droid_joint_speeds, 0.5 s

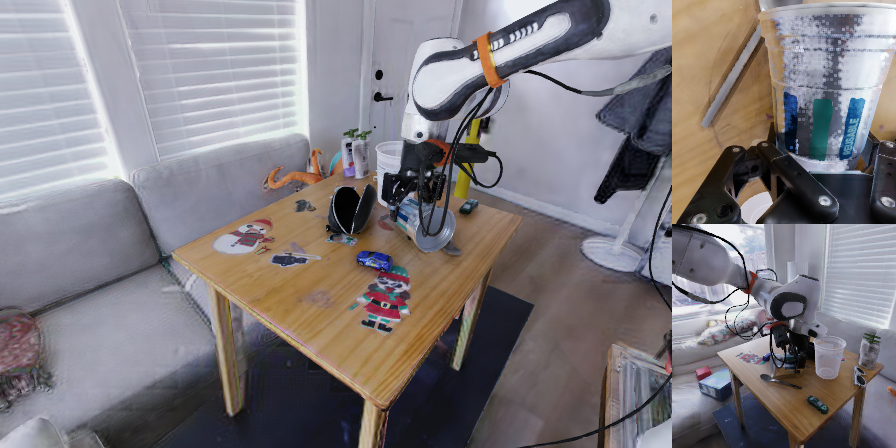R joints -7 7 -6 -114 11 119 15, 563 -87 27, -2 16 -99, 54 83 13, 73. Camera 314 556 410, 48 -71 -51, -82 -57 1

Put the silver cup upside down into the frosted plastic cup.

[0.05, -0.57, 0.10, -0.34, -0.61, 0.36, 0.80, 0.62]
